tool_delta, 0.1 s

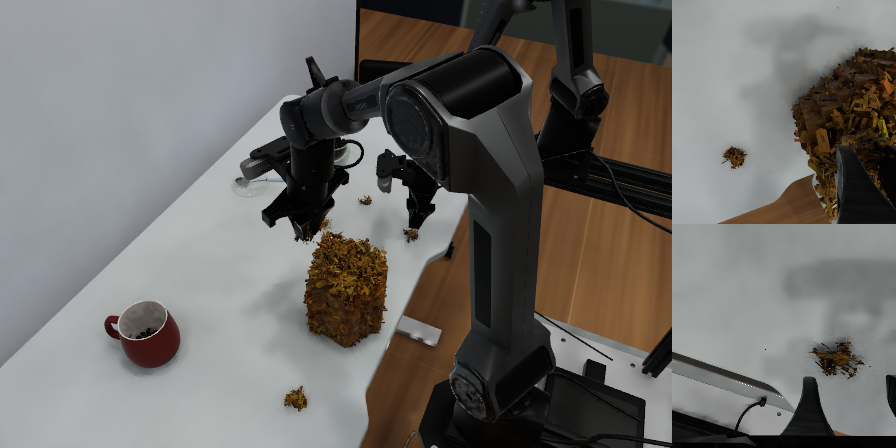R 159 714 749, -9 100 -3, 11 4 99, 52. L -46 557 553, -5 100 7, 76 -1 65, 18. Camera 780, 0 71 71, 100 0 0

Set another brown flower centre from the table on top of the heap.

R500500500500500500501 L467506502499502498486
